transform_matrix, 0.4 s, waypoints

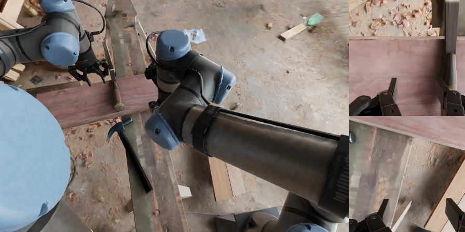R 456 -36 129, 0 0 -100, 38 -92 0, 73. L 636 237 111, -4 -1 -100, 17 -99 0, 52. Camera 148 24 699, 44 -12 -89, -15 -99 6
right matrix: 0.923 0.385 0.003 0.456 0.385 -0.923 0.002 -0.036 0.004 0.000 -1.000 0.129; gripper: 0.073
left matrix: 0.986 0.165 -0.038 0.636 0.165 -0.986 -0.008 0.237 -0.039 0.001 -0.999 0.111; gripper: 0.052

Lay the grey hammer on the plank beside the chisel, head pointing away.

right matrix: 0.923 0.385 0.005 0.423 0.385 -0.923 0.003 0.079 0.006 -0.001 -1.000 0.114; gripper: 0.072
left matrix: 0.981 0.148 -0.124 0.679 0.147 -0.989 -0.018 0.369 -0.125 -0.001 -0.992 0.097
